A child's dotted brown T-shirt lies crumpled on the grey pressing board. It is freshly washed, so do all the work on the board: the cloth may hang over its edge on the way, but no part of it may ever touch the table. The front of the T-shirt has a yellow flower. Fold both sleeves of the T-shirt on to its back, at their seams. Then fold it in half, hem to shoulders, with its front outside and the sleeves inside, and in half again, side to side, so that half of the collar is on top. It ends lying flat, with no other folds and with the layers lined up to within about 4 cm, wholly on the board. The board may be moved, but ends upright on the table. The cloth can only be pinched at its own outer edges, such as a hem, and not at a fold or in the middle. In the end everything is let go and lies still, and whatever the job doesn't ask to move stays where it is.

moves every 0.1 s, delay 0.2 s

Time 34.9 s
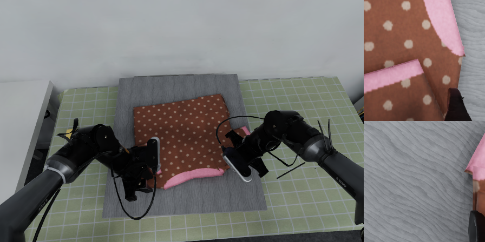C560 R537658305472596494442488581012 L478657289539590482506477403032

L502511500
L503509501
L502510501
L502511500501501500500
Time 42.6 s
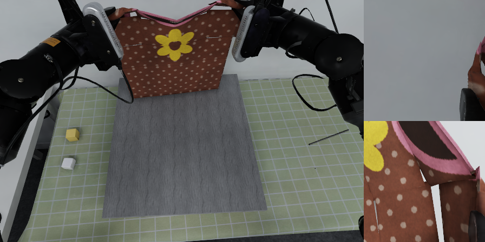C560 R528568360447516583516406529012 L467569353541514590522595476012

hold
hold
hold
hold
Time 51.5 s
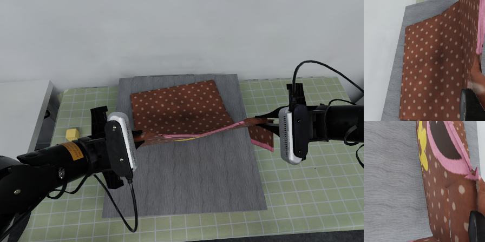C560 R541603309442570542493444583012 L479604301553564556518556419012

R502512490495498499490 L502513491495501501490
R502511490495498499490 L502512491495501501490
R502511490495499499490 L501513491495501501490
R503511491496499499490 L501511493496501501490
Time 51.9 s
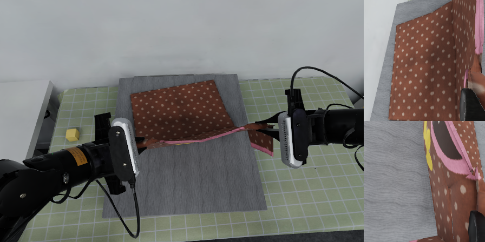C560 R542606308442572538492448585012 L480607299553566553518553417012

R503509492497499499490 L501508495497501501490
R502507494 L501506496497501501490
R501505494 L500505497
R501504494 L500504497
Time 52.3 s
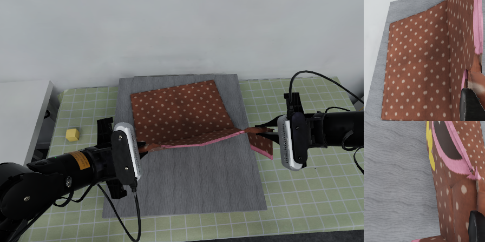C560 R542608307442573537491450586012 L480609297553567552517551416012

R501504495 L500504497
R501505495 L500504498
R501504495 L500503498
R501503497 L500502499
R501501499
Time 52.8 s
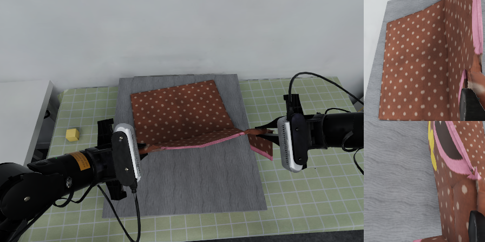C560 R542608306442573536491451586012 L480609297553568550517550415012

hold
hold
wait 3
R495509494497500499490 L495510495496502500490
R490518487494501498490 L490519490492504500490
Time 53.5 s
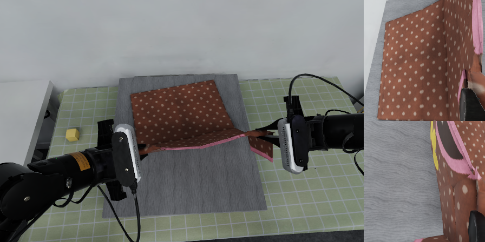C560 R543609305442574535490451587012 L480609296553569550517550415012

R483522482492501498490 L483522487492505500490
R479520483493501498490 L479519487493505500490
R477517484494502499490 L477515488495505500490
R476517484495503499490 L476514488496505500490
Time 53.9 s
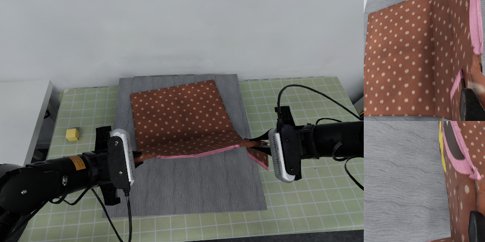C560 R539614300443577529488458590012 L476616294554573542514542410012

R479516485495503499490 L479514488497505500490
R482514488496503499490 L483513488498505500490
R486512491497503499490 L487510490499504500490
R491507496 L493505493500503500490
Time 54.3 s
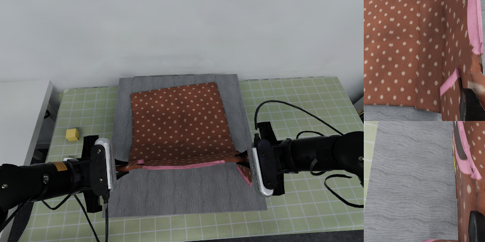C560 R532620294445580523488465593012 L468622290554576536510536407012

R492506497499502500490 L495504495
R493505497 L495504496
R493505497500502500490 L495504496
R493505497 L495504496501502500490
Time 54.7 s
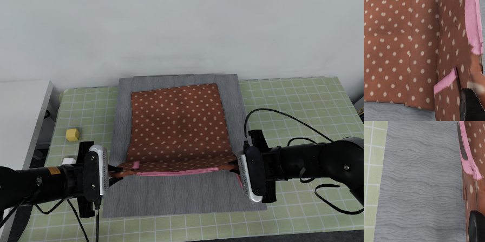C560 R529623291446582520489469594012 L465625288555577533508535407012

R494505498500502500490 L496503496
R494504498 L496503496
R494504498500501500490 L496503496
R495503500 L497501497
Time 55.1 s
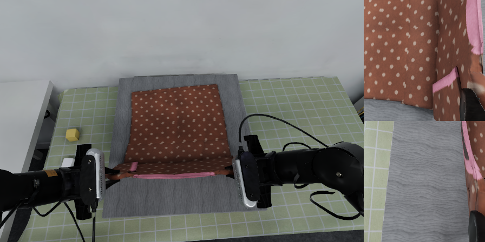C560 R527625289446582519489471595012 L463627287554577533507536407012

R497501502 L499500498
R498500503 L501498498
R498500503 L501498499
R498500503 L501497499
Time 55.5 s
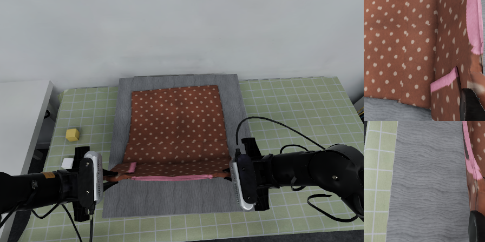C560 R526626287447582518489472595012 L462628287554577533506536407012

R498500503 L501498499
R499500503 L501498499
hold
hold
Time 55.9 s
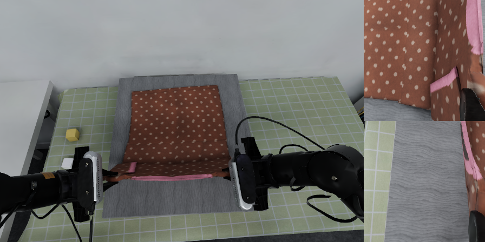C560 R525626288447582520490471595012 L462628287555577533507536407012

hold
hold
R495509492502500500490 L494508496502502502490
R489517485504500501490 L488516491504503504490
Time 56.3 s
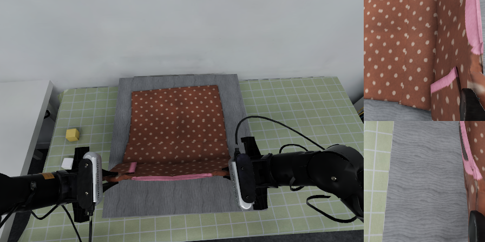C560 R525626288447582520490470595012 L462628286555576533506536407012

R488523480504500501490 L487523486504506505490
R489524479503500501490 L488527485502507505490
R494527479500499499490 L493531483498508504490
R497530480498498498490 L498534481494508504490
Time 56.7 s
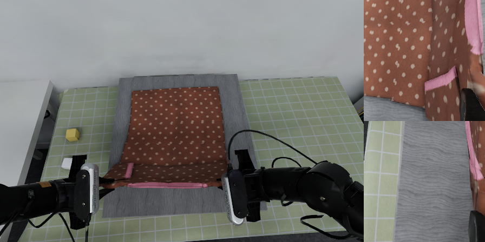C560 R522633283447582521489468594012 L459633283554577534502539408012

R504533482496497495490 L504536480490509503490
R508533485494496493490 L507537482487509502490
R507523491495496495490 L505527488491506502490
R508521494495496495490 L507525492491505503490
